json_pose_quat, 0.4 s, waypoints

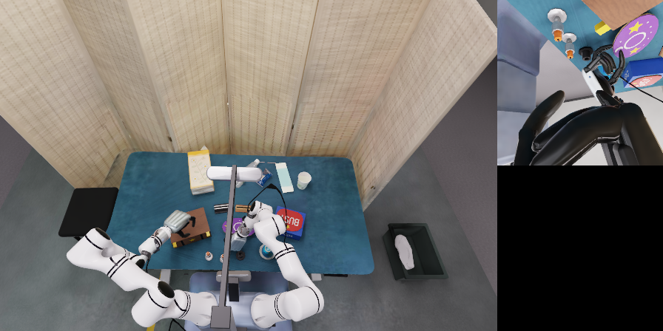R 368 8 40, 61 -18 -78, -71 33 -63, 20, tips -21 103 110, -41 121 137, -43 79 93, -54 79 74, -68 84 61. L 332 210 203, -22 -68 -70, 92 -39 8, 33, tips 31 93 120, 53 123 136, 49 78 87, 63 78 74, 72 83 55. Camera -123 -33 1402, 56 -2 -83, 0 -100 2
{"right": {"position": [0.368, 0.008, 0.040], "rotation": [0.217, -0.520, 0.786, -0.255], "gripper": 0.020, "thumb": [-0.021, 0.103, 0.110], "index": [-0.041, 0.121, 0.137], "middle": [-0.043, 0.079, 0.093], "ring": [-0.054, 0.079, 0.074], "little": [-0.068, 0.084, 0.061]}, "left": {"position": [0.332, 0.210, 0.203], "rotation": [0.244, 0.778, 0.496, -0.299], "gripper": 0.033, "thumb": [0.031, 0.093, 0.120], "index": [0.053, 0.123, 0.136], "middle": [0.049, 0.078, 0.087], "ring": [0.063, 0.078, 0.074], "little": [0.072, 0.083, 0.055]}}

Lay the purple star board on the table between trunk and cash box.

{"right": {"position": [0.371, 0.003, 0.028], "rotation": [0.216, -0.522, 0.784, -0.255], "gripper": 0.026, "index": [-0.041, 0.120, 0.137]}, "left": {"position": [0.332, 0.210, 0.202], "rotation": [0.244, 0.777, 0.497, -0.299], "gripper": 0.039, "thumb": [0.031, 0.094, 0.119], "index": [0.053, 0.122, 0.135]}}
